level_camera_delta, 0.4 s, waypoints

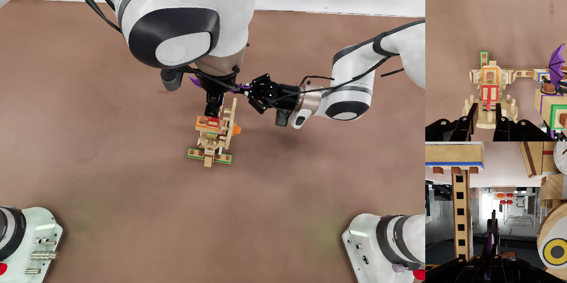R 101 582 400, -99 -1 17, -17 3 -98, 6. L 23 498 285, 0 100 0, 17 0 99, 27. Camera 790, 3 93 37, 100 -3 0

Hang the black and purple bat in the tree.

R501498499499502498494 L500500500500500500501
